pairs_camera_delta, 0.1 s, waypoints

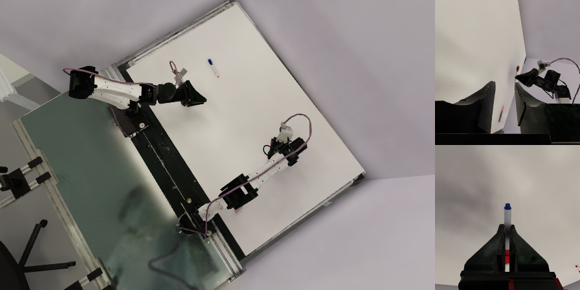R 250 38 1261, -10 -23 97, -97 -21 -15, 8. L -71 -206 1223, 88 -20 43, 42 -12 -90, 35. Camera 1318, 0 -18 -98

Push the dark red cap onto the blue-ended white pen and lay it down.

R: position x=+41 y=+40 z=+9 rotation rx=-3.1 ry=+5.4 rz=-0.6 grip=-8 | L: position x=+1 y=+2 z=-1 rotation rx=-0.4 ry=+0.1 rz=+0.2 grip=+1
